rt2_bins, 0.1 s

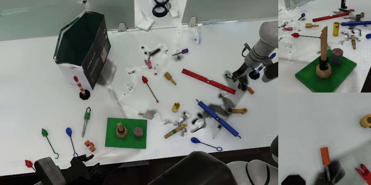R 253 -533 58, -1 2 -100, 14 99 2, 30. L 289 129 116, 6 -79 -62, -100 -7 0, 30. Camera 124 49 1017, 30 -20 -93, -57 -82 0

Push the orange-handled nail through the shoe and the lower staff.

0 127 125 127 127 128 130 134 128 128 128 128 128 128 131
